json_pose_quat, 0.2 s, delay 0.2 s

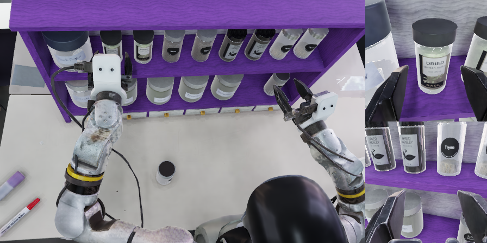R 342 -167 257, 96 28 -5, 28 -96 -2, 53. L 409 227 297, 99 -7 -15, -7 -100 0, 53. Camera 13 201 859, 38 -17 -91, -12 -98 13
{"right": {"position": [0.342, -0.167, 0.257], "rotation": [0.105, -0.718, -0.098, -0.681], "gripper": 0.053}, "left": {"position": [0.409, 0.227, 0.297], "rotation": [0.024, 0.758, -0.028, 0.651], "gripper": 0.053}}

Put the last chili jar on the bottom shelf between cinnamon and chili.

{"right": {"position": [0.327, -0.122, 0.224], "rotation": [0.155, -0.705, -0.157, -0.675]}, "left": {"position": [0.399, 0.230, 0.299], "rotation": [0.021, 0.758, -0.026, 0.652], "gripper": 0.054}}
